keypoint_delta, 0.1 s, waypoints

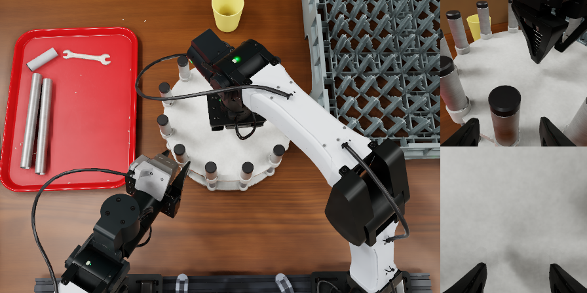R 31 774 298, 1 100 7, 100 -2 9, 48. L -83 756 207, 46 31 83, 88 0 -48, 45. Camera 915, 0 95 30, 100 0 0

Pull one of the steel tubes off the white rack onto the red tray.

R488518519503499487494500477 L504505506495502503494502501
